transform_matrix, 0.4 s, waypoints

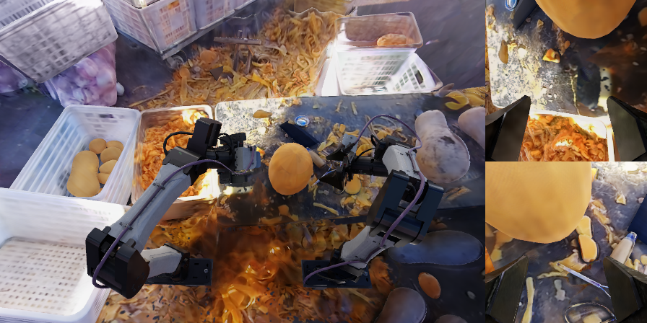R 313 -233 149, 34 86 -38, 93 -37 0, 87. L 292 56 226, 35 -70 -62, -89 -4 -46, 86. Camera -132 29 909, 52 2 -85, 2 -100 -2
right matrix: 0.137 0.929 0.345 0.313 0.355 -0.371 0.858 -0.233 0.925 0.005 -0.381 0.149; gripper: 0.087
left matrix: -0.297 -0.887 0.355 0.292 -0.711 -0.043 -0.702 0.056 0.638 -0.461 -0.617 0.226; gripper: 0.086

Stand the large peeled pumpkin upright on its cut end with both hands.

right matrix: 0.151 0.929 0.339 0.309 0.360 -0.371 0.856 -0.231 0.921 -0.007 -0.390 0.149
left matrix: -0.321 -0.875 0.363 0.293 -0.701 -0.038 -0.712 0.054 0.637 -0.483 -0.601 0.231; gripper: 0.087
